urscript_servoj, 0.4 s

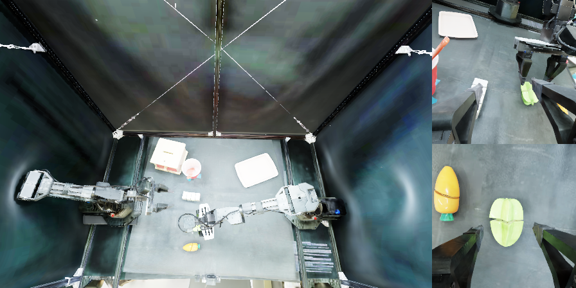R joints 9 25 1 2 37 -2, -90 67 67, -10 43 -90, 98 19 -2, 58. L joints 0 -46 81 -10 -19 -7, 12 192 173, 4 -96 -27, -96 -11 27, 59. Camera -167 6 1123, 44 -1 -90, 1 -100 2
servoj([0.1507, 0.4300, 0.0096, 0.0264, 0.6437, -0.0312]) # right
rq_move(3) # right
servoj([-0.0039, -0.8102, 1.4071, -0.1681, -0.3299, -0.1152]) # left
rq_move(0) # left

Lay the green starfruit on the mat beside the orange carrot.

servoj([0.1391, 0.3556, 0.0219, 0.0255, 0.7226, -0.0370]) # right
rq_move(0) # right
